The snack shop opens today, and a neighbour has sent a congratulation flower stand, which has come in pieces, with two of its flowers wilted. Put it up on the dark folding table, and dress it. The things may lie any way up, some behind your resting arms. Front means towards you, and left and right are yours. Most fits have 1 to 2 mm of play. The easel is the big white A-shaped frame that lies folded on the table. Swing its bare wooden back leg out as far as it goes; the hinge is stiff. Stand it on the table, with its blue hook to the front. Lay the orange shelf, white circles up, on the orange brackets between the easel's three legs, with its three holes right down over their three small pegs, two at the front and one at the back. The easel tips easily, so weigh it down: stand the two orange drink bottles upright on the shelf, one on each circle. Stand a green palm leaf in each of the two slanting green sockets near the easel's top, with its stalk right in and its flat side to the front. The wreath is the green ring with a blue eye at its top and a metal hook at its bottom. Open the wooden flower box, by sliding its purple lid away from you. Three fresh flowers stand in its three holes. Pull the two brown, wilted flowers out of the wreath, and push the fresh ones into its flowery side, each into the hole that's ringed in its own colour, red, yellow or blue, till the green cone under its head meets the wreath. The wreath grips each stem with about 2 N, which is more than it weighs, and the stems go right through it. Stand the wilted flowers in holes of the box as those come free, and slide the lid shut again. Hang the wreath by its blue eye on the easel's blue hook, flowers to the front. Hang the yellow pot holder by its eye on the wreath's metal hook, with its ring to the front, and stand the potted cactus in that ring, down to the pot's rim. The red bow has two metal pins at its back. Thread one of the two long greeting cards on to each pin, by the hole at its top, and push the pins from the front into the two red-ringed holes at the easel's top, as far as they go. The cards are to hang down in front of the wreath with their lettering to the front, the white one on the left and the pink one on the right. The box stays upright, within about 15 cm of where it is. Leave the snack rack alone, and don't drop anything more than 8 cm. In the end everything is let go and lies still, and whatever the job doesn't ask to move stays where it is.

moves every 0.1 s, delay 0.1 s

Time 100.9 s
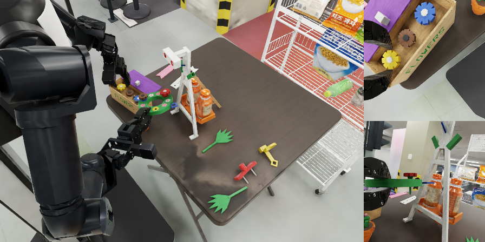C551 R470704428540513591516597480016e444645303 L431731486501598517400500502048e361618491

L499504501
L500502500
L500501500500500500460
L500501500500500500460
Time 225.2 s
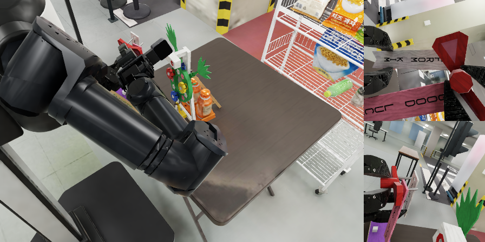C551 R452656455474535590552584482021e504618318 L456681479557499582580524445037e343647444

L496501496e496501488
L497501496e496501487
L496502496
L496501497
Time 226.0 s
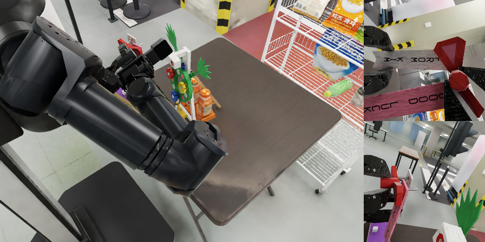C551 R452656455474535590552584482021e504618318 L453682476556499583581523446037e341647439

L496502496
L495501497
L496501496
L497502495
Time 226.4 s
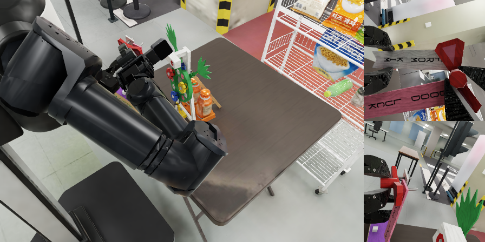C551 R452656455474535590552584482021e504618318 L451682474555499583581523446037e339647436

L496502495
L497502495e497500489
L497502495e497500488
L495502495
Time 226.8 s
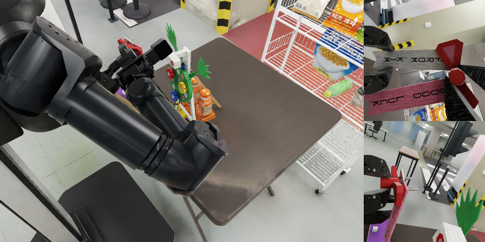C551 R452656455474535590552584482021e504618318 L450683472556499583581523446037e339647434

L497502497
L498501499
hold
hold
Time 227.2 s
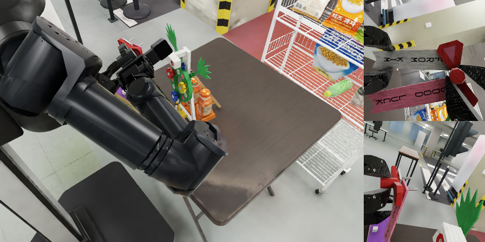C551 R452656455474535590552584482021e504618318 L449683471556499583581523446037e338647433

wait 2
L500500500500500500514
L500500500500500500510
L500500500500500500508
L499500499
L493500490
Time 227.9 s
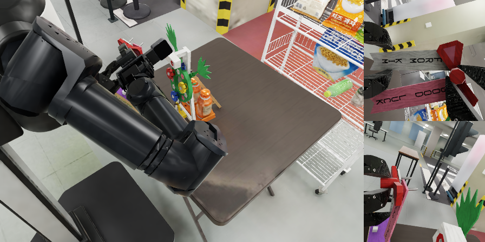C551 R452656455474535590552584482021e504618318 L449683471555499583581523446045e338646432

L487501480
L481502468e487494476
L477501463e485492471
L476489471503504505493
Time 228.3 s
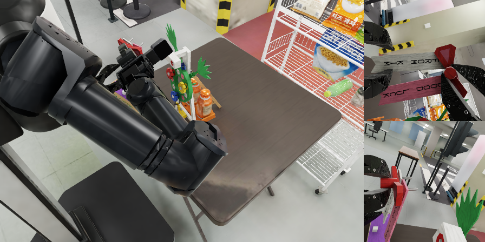C551 R452656455474535590552584482021e503618318 L444683462556498583581523446045e333644429

L479475482507509509493
R507498489500505500490 L487456499511514512494
R514497478499509500490 L492447511513517515500e454454538
R516497469499511501490 L495440518514517516500e460446549
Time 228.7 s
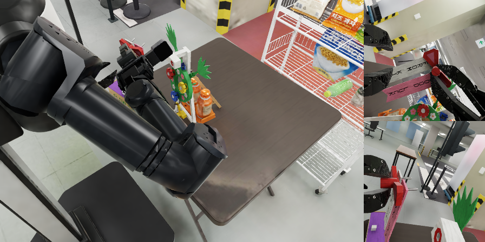C551 R454655452479535591552583480021e503617314 L437671457568498573567542439040e320633434

R517494467500511501490 L494441517514517516500
R517496466499512502490 L498443515515518515500
R517495467499512502490 L500448512515518516500
R516495467500512502490 L504455508514518517500
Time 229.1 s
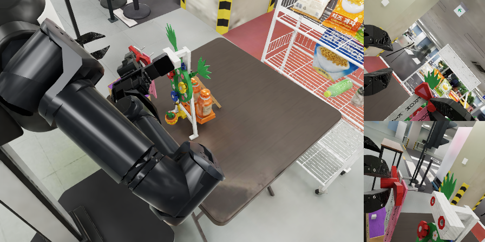C551 R462654440494536593547584471021e499612302 L435649464584503555538568438039e309608457

R518496467500512501490 L509458503514519516500
R516497474498510503490 L512463501515522519500e464433458
R515497481497508505490 L512458503519524522500e460433439
R514495494496504506490 L511461504523526525500e462454426
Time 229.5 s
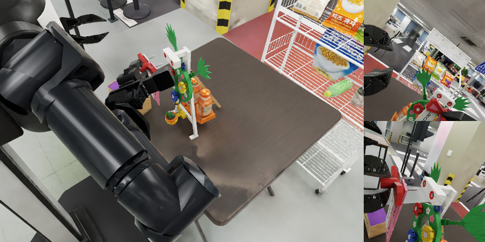C551 R469652428507537593539584463021e496606293 L438637465592512537514580442039e307588465

R513496502496501507490 L511466503525525525500e469505412
R513492507497500506490 L513470504524523524500e485559423
R512494507497500505490 L516471505524522522500e504581467
R507494505e500498499 L520471503524523521500e520566525
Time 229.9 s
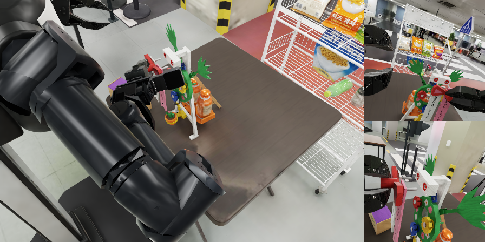C551 R474652428505544590528585456021e497601291 L443629464594531514476589462039e299587445

R504496502e498501498 L523472502523523520500e532536571
L526476500521521517500e542501594
L525485497518518515500
L525492493516518515500
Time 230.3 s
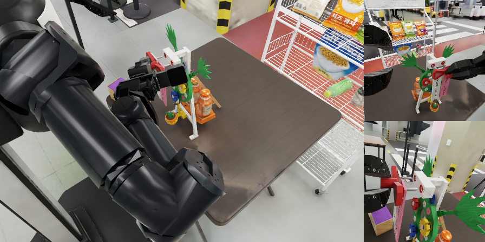C551 R475651429504544589528586456021e497601291 L451622463583555499445583499039e311597467

L527495493516518516500
L529499492516518516500
L531502490516518516500
L533509487515517517500
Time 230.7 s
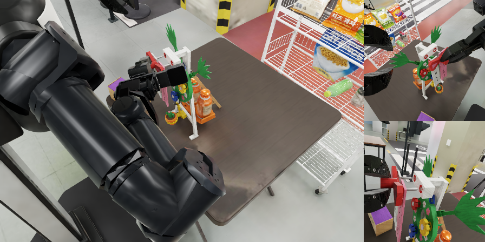C551 R475651429504544589528586456021e497601291 L462621459567574493431565533039e337575493

L536513485515517516500
L539521481515518516500
L541526479515518517500
L542528478515517517500
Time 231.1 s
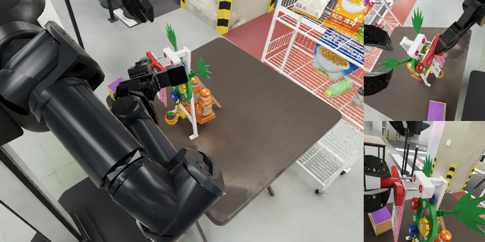C551 R475651429504545589528585456021e497601291 L476628452545589496431538562039e373553496

L543527478514517516500
L538524480512515514500
L534520483510512512500
L525514489507508509500
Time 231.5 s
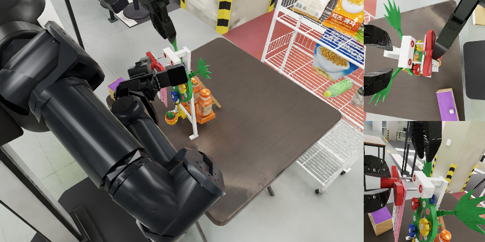C551 R475651429504545589528585456021e497601291 L492639443525597506444509582039e407547485

L518509492505505506500
L510504497503502502500
L503501498
hold
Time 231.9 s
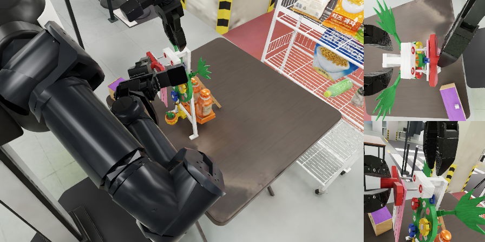C551 R475651429504545589528585456021e497601291 L498642440518598511449500586039e419549477

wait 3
L502506502
L503513503
L502518504
L502517502e505517504
